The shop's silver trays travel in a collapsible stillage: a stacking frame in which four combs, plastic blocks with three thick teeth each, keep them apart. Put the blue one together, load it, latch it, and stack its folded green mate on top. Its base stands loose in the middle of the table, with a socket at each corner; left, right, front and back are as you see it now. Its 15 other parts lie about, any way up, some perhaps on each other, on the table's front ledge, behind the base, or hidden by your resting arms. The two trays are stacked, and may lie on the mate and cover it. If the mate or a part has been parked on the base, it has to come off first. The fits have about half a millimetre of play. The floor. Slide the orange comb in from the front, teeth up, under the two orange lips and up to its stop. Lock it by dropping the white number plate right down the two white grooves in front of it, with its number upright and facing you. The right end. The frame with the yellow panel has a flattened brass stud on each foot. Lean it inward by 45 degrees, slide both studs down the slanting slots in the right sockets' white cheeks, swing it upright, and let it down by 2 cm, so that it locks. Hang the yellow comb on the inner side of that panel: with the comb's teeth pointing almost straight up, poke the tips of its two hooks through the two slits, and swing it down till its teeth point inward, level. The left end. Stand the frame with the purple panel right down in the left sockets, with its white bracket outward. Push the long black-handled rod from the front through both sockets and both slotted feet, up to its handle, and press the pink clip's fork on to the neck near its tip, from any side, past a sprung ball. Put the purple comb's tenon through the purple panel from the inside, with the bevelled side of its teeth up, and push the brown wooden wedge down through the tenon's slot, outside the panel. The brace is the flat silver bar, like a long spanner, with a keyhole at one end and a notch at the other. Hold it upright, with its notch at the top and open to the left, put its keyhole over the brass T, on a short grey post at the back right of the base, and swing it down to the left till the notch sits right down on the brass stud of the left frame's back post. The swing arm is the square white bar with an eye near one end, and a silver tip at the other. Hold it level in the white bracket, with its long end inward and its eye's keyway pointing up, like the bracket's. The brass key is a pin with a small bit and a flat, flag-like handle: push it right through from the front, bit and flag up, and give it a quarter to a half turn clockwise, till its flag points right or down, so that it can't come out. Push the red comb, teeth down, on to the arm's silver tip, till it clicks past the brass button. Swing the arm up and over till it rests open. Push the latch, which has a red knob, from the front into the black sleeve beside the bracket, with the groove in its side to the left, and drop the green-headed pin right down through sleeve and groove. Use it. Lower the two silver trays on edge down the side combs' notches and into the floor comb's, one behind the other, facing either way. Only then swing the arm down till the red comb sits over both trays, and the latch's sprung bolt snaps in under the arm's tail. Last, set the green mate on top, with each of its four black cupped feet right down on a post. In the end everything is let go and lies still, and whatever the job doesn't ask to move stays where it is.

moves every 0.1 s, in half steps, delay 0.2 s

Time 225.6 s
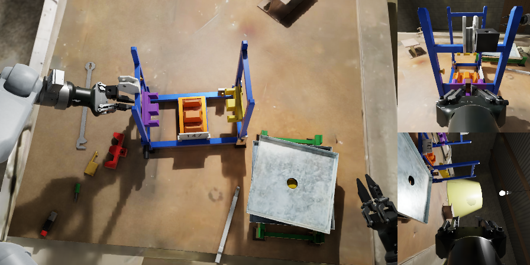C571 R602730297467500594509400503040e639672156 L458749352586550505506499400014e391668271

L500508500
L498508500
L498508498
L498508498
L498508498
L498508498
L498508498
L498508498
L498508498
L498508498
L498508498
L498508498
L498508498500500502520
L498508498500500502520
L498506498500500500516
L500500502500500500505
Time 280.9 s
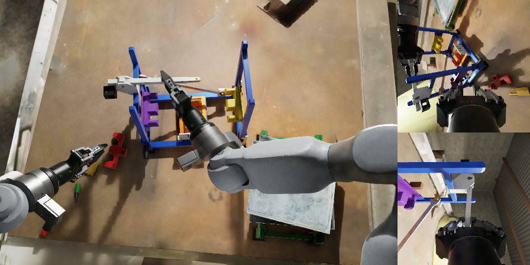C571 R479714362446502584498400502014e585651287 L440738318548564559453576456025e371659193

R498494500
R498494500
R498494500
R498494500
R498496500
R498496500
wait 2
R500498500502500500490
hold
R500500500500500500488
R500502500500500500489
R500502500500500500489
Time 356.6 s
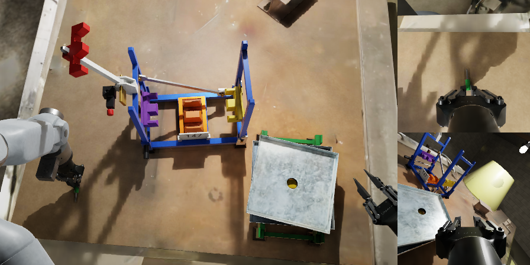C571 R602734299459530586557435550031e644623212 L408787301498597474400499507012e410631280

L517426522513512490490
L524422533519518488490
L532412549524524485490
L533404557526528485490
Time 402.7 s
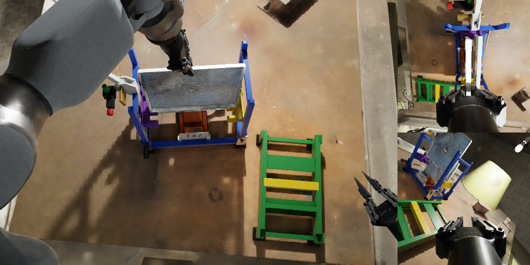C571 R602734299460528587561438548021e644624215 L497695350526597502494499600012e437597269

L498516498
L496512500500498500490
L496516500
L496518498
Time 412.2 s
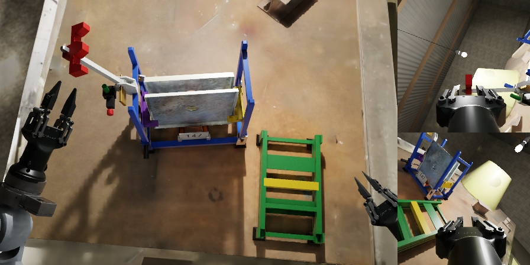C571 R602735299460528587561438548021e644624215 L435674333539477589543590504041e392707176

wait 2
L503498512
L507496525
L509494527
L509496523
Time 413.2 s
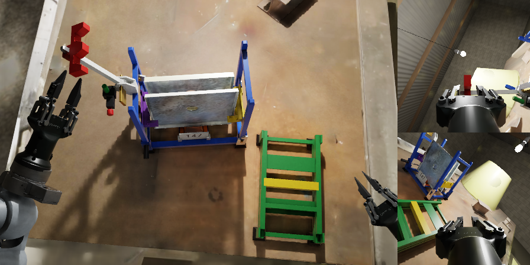C571 R602735299460528587561438548021e644624215 L438674339539479589543590503041e388707183

L504496514
L506496513
L503496512
L501498506
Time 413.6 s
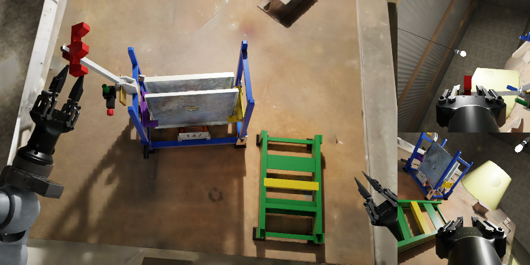C571 R602735299460528587561438548021e644624215 L439673341539479589543590503041e387706186

hold
hold
hold
L500500500500500500460
L500500500500500500460
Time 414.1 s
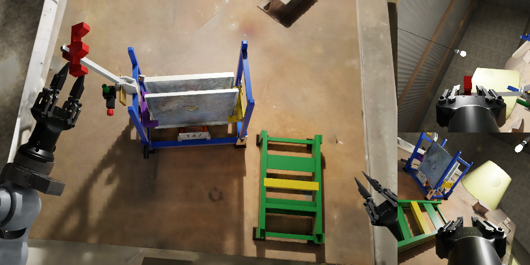C571 R602735299460528587561438548021e644624215 L439673342539479589543590503041e386706187

L500500500500500500471
L500500500500500500481
L500500500500500500480
L500500500500500500480
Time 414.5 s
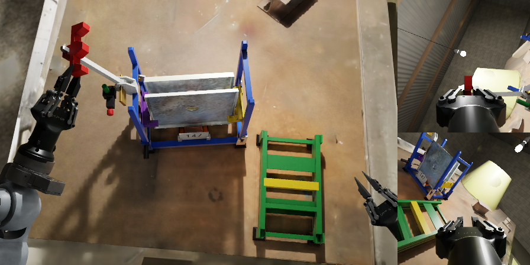C571 R602735299460528587561438548021e644624215 L439673342539479589543590503020e386706188

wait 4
L522494501500500516490
L545486503498500532490
L560486499498502538490
L560488499498502536490
L560494499498500536490
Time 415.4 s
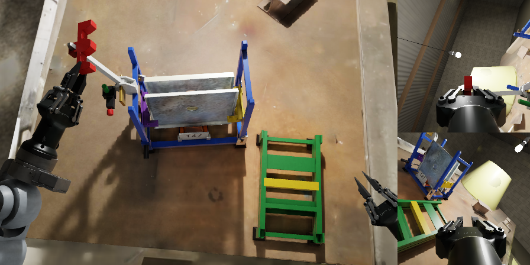C571 R602735299460528587561438548021e644624215 L444672343542485590529596502020e382702191

L562496499498502538490
L562502499498502536490
L558504499498500536490
L560510499498502538490
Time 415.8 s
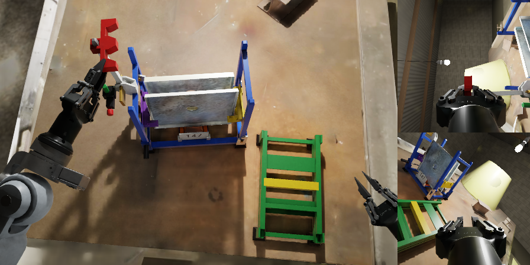C571 R602735299460528587561438548021e644624215 L456671344544499590502600501020e376691200

L560512499498502538490
L556516500496502537490
L556520500498502536490
L554524500498500536490
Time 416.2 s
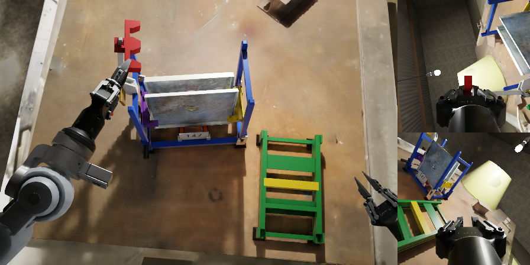C571 R602735299460528587561438548021e644624215 L467673344542512590474597499020e371675214

L554528498498502538490
L550532498498502538490
L546534501498500536490
L544538499498502536490
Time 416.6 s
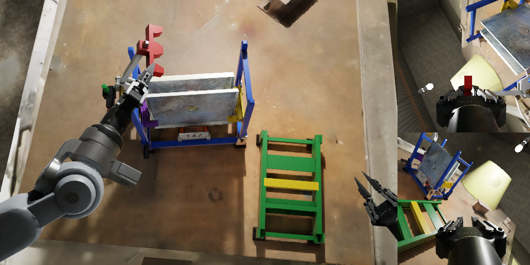C571 R602735299460528587561438548021e644624215 L478678345537525589449586497020e372653232

L542540499498502538490e554430588
L536542502498500538490e562444587
L535544504498500536490
L530546503498500536490
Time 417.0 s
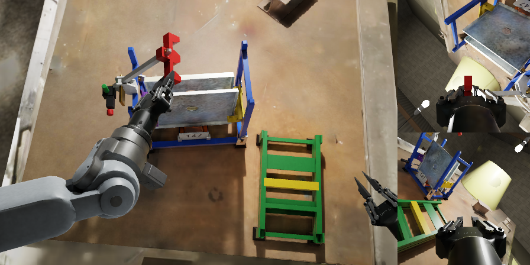C571 R602735299460528587561438548021e644624215 L486686345529535589427568497020e383634250

L527546503498500536490
L523548503498500534490
L521550504498500536490
L517552504498500536490
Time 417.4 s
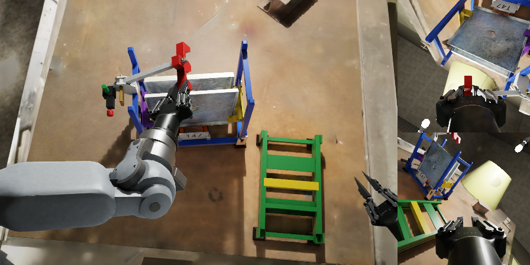C571 R602735299460528587561438548021e644624215 L492696345518543588411546496020e398626267

L513550505498500534490e571510558
L504530504498500520490e530530537
L504518502499500510490
L502516502501500512490
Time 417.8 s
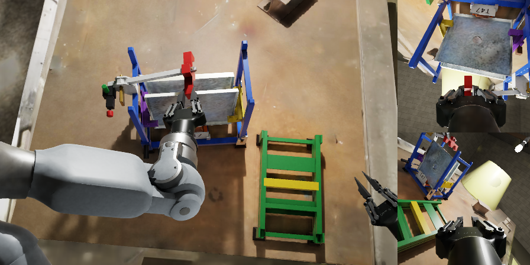C571 R602735299460528587561438548021e644624215 L495706345507548587403523496020e414624279

L502520502500500514490
L500518502500498514490e519522522
L500520502500498514490e516526520
L502520502499500512490
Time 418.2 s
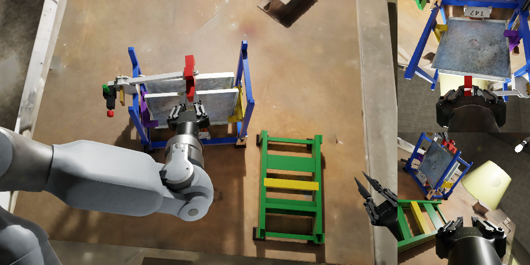C571 R602735299460528587561438548021e644624215 L496710345503549587401514496020e419625283

L500508502499500506490
L498508500499500506490
L500510502501500508490
L500512502501500508490
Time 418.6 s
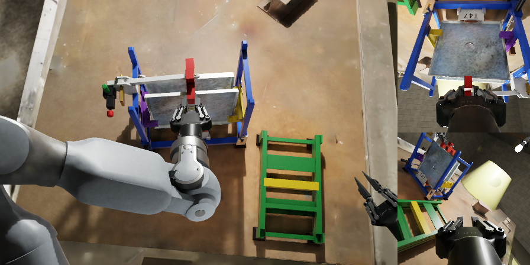C571 R602735299460528587561438548021e644624215 L496713345499549587400507495020e423628286

L498512502499500508490
L498514500499500510490
L498514500499500510490
L498506500
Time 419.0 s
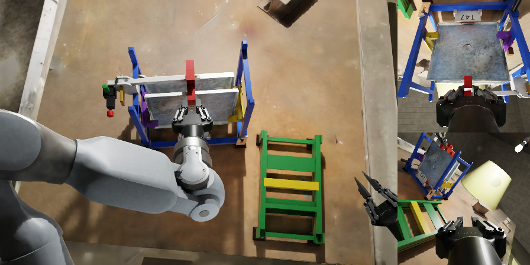C571 R602735299460528587561438548021e644624215 L496715345497549587400502495020e426628288

hold
hold
hold
L498500500500500500520
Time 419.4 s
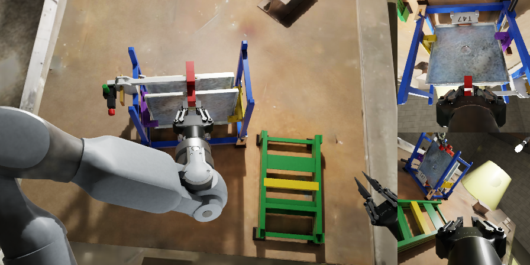C571 R602735299460528587561438548021e644624215 L496717345495550587400498495020e428628289

L498500500500500500520
L500500500500500500517
L500500500500500500506
hold
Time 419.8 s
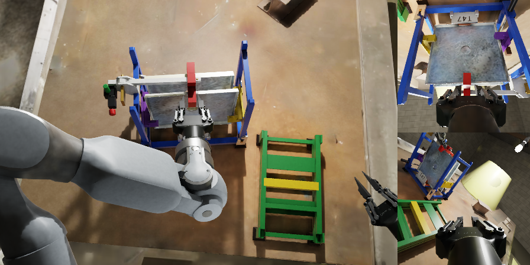C571 R602735299460528587561438548021e644624215 L496717345495549587400497495036e428628289

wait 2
L501492488
L501484474
L505476457
L508472449
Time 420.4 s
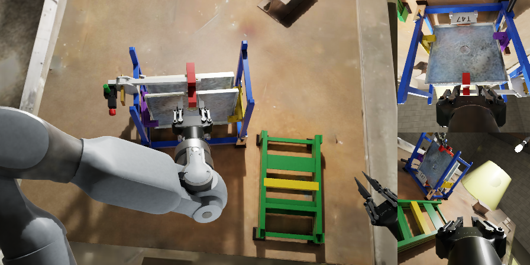C571 R602735299460528587561438548021e644624215 L495716344494549587400497495039e428627288

L509478457
L507486471
L502494486e513480494
L503498494e511484495
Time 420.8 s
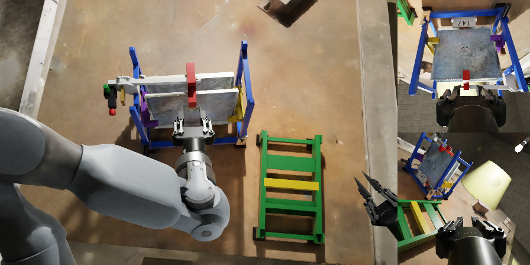C571 R602735299460528587561438548021e644624215 L496712336494549587400497495039e430624287

hold
hold
hold
L511510493500508500507
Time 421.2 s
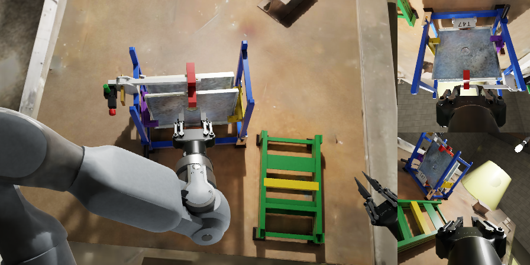C571 R602735299460528587561438548021e644624215 L496711335494549587400497495039e431621286

L521518490500516500507
L538542478498530500505
L553556470498542500500
L562574461498550502500
L570580458498556500500e451568510
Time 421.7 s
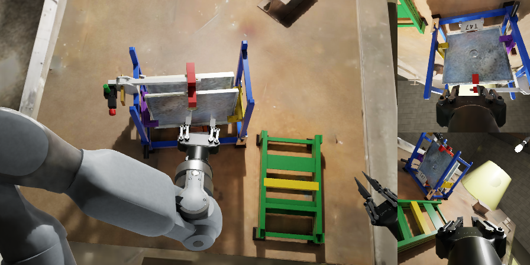C571 R602735299460528587561438548021e644624215 L504716332510549587401498513045e429624287

L569586456496558502500e434580506
L566588458494556503500
L568582464498558500500
L567580468500556500500e478548505
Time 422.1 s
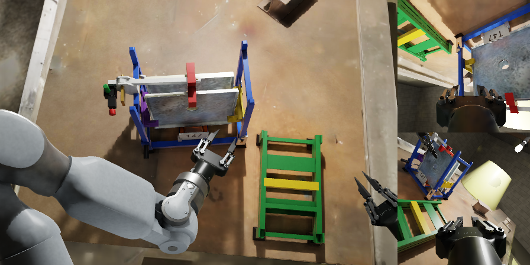C571 R602735299460528587561438548021e644624215 L521731323546549574416498554045e422636289

L565584470498556502500e489554509
L567580474498556502500
L568578478502556502500
L570580476502556502500
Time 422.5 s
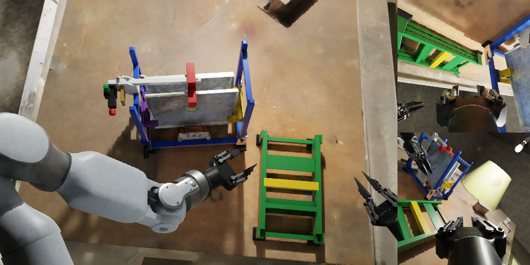C571 R602735299460528587561438548021e644624215 L536745314572550549443500582045e419643290

L564574481500550502500e545558525
L559566487502546500500e542562519
L550552494502536500500
L540542499502530500500
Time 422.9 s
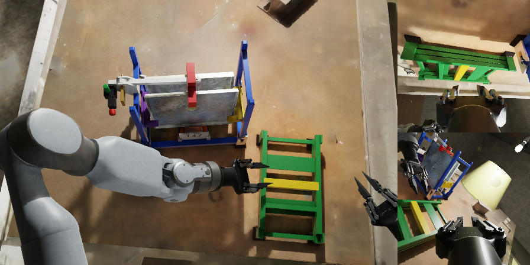C571 R602735299460528587561438548021e644624215 L553762304586550511487501599045e430653296

L528526501502520500500
L519520504502512500500e506532501
L510508501500506500500e494524499
L501504508
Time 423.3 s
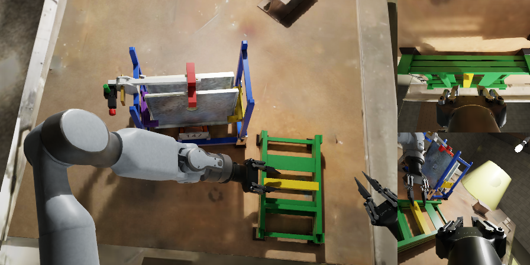C571 R602735299460528587561438548021e644624215 L560770302586550495506500600045e439660298

L499500506
L498500504
hold
hold
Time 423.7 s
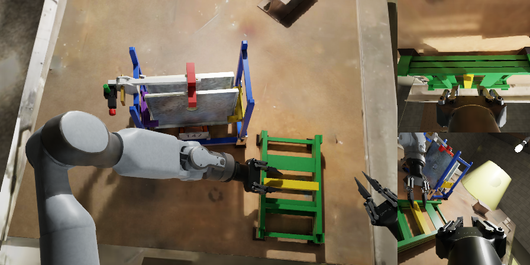C571 R602735299460528587561438548021e644624215 L561771302586550492509500600045e438663298

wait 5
L506502497
L512506497500500498500
L522510495
L526512497e508530499
L528512497e506532499
L526514499
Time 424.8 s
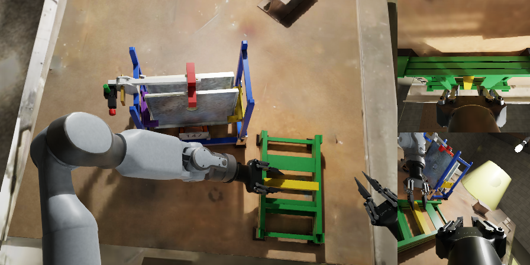C571 R602735299460528587561438548021e644624215 L563772302586550492509501600045e439665298

L524514499
L522510499
L516508500
L512504499e496518496
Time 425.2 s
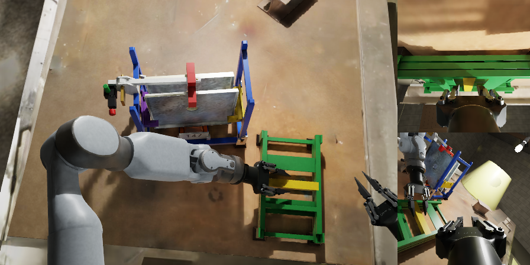C571 R602735299460528587561438548021e644624215 L568775301587549492509500600045e442670298

L512504499e494520497
L510506499
L512506499
L516506496
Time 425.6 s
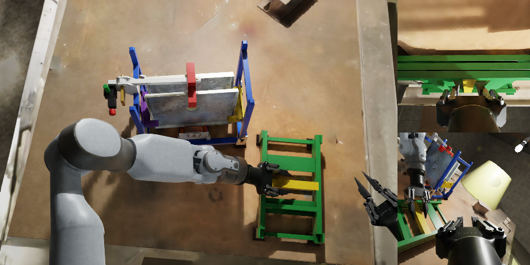C571 R602735299460528587561438548021e644624215 L571776301586550492509500600045e442673298

L510504499
L504502500
hold
hold
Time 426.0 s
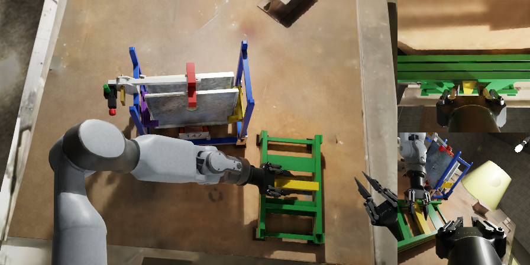C571 R602735299460528587561438548021e644624215 L572778301587550492509500600045e444675298

L502500500500500500460
L502500498500500500460
L502500500500500500466
L502500500500500500476
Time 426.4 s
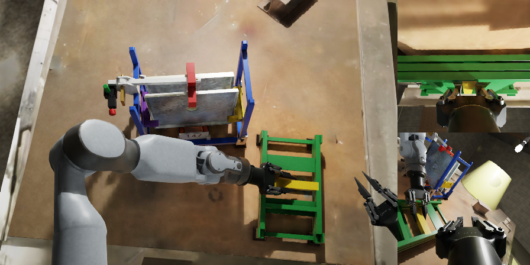C571 R602735299460528587561438548021e644624215 L573778301587550492509500600029e444674298

L502500500500500500476
L500500500500500500476
L500500498
L500500498
L500500500
L500500500
L500484498
L500470498
L504442502
L511422507504500496490
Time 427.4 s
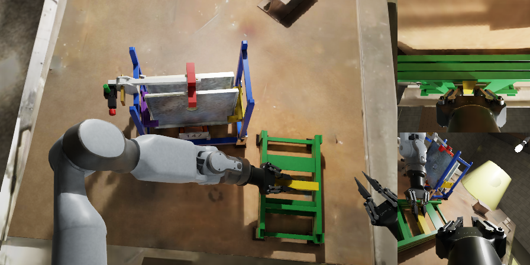C571 R602735299460528587561438548021e644624215 L572777301586550492509501600024e443673298

L520402516511502493490e476456499
L522396520515502492490e478454499
L525380527515502490490
L523370528515504490490
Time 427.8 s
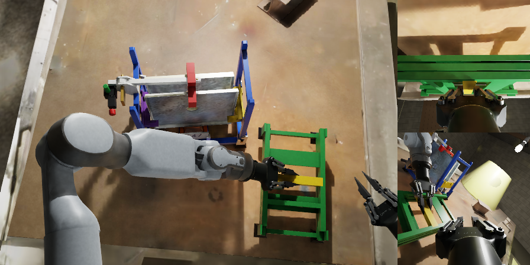C571 R602735299460528587561438548021e644624215 L573764303586551494509496600024e439665298

L517362528515502490490
L511360525511500493490
L501358522507500493490
L494358521505498491490
